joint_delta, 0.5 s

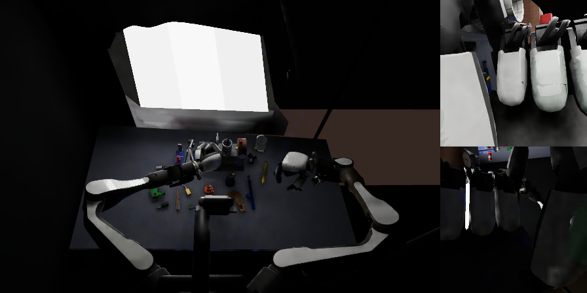R joints -37 -36 75 -73 61 23, 350 -275 174, -51 50 -70, -70 -71 1, 31, tips 30 101 70, 32 45 75, 19 75 5, 35 73 -7, 50 72 -24. L joints 28 -72 67 36 -20 123, 545 33 166, 76 -3 -65, 2 -100 7, 9, tips 39 -94 63, 37 -59 67, 19 -76 8, 34 -74 -5, 46 -74 -24. Camera -130 -3 1137, 57 -1 -82, 0 -100 2

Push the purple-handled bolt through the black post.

R500500500500500500497t500500500i500500500 L504500504497494506491t500500500i500501500
